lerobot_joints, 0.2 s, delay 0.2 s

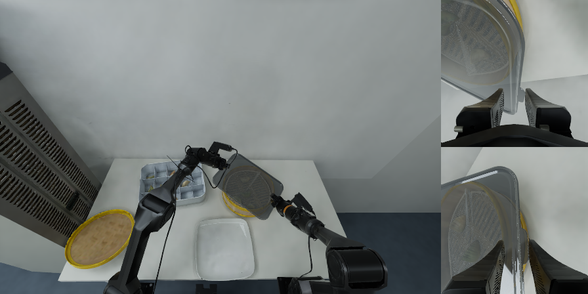R joints 1 84 -27 -53 -4 102, 328 -281 80, 66 6 -75, -54 -66 -53, 28. L joints -25 134 -125 -24 51 13, 506 -39 138, 36 -52 -77, 56 78 -27, 28. Camera -82 17 897, 68 -4 -73, -3 -100 3
{"right_j1.pos": 0.9, "right_j2.pos": 83.8, "right_j3.pos": -27.2, "right_j4.pos": -52.8, "right_j5.pos": -3.5, "right_j6.pos": 102.3, "right_grip.pos": 28, "left_j1.pos": -25.4, "left_j2.pos": 134.3, "left_j3.pos": -124.6, "left_j4.pos": -24.5, "left_j5.pos": 50.7, "left_j6.pos": 12.9, "left_grip.pos": 28}

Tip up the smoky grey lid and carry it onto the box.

{"right_j1.pos": 3.2, "right_j2.pos": 82.5, "right_j3.pos": -29.3, "right_j4.pos": -69.3, "right_j5.pos": -3.3, "right_j6.pos": 118.6, "right_grip.pos": 27, "left_j1.pos": -25.2, "left_j2.pos": 132.8, "left_j3.pos": -120.7, "left_j4.pos": -26.2, "left_j5.pos": 49.9, "left_j6.pos": 13.6, "left_grip.pos": 28}
